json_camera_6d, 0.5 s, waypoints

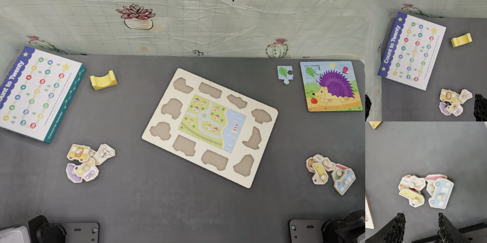R 403 94 493, -20 -1 98, 79 59 17, 33. L -327 -86 362, -1 -15 99, 100 1 1, 94. Camera 627, 1 -29 -96
{"right": {"position": [0.403, 0.094, 0.493], "rotation": [0.575, -0.811, 0.108, 0.792, 0.585, 0.172], "gripper": 0.033}, "left": {"position": [-0.327, -0.086, 0.362], "rotation": [0.011, -0.988, -0.154, 1.000, 0.009, 0.010], "gripper": 0.094}}

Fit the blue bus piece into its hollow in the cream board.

{"right": {"position": [0.398, 0.145, 0.550], "rotation": [0.708, -0.675, 0.208, 0.648, 0.738, 0.189], "gripper": 0.032}, "left": {"position": [-0.327, -0.086, 0.362], "rotation": [0.011, -0.988, -0.154, 1.000, 0.009, 0.010], "gripper": 0.094}}
